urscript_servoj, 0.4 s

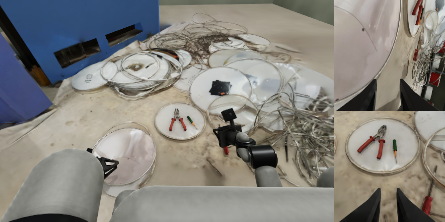R joints 35 15 1 -146 -13 51 -31, 470 -157 217, 75 31 -58, 38 -93 -1, 20. L joints 26 31 32 -97 62 77 -34, 361 294 99, 51 -70 -49, 29 -40 87, 28. Torso joints 14. Base. Camera 64 60 748, 70 1 -71, 1 -100 0
servoj([0.6059, 0.2630, 0.0182, -2.5452, -0.2348, 0.8839, -0.5492]) # right
rq_move(199) # right
servoj([0.4473, 0.5378, 0.5594, -1.6882, 1.0849, 1.3422, -0.5997]) # left
rq_move(175) # left
set_torso([0.014])
set_base([0.000, 0.000, 0.0000])

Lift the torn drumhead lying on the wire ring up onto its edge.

rq_move(195) # right
rq_move(176) # left
set_base([-0.011, 0.017, -0.0140])
